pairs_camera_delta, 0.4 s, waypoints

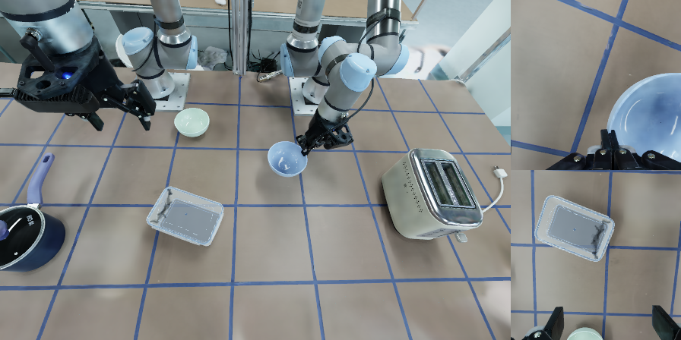R -264 -86 435, -6 49 87, -100 3 -8, 88. L 169 -62 731, -20 54 82, -91 21 -36, 2. Camera 706, 6 -50 -87

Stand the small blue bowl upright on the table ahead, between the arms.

L: position x=-134 y=+34 z=-18 rotation rx=-0.1 ry=+0.3 rz=+0.7 grip=-2
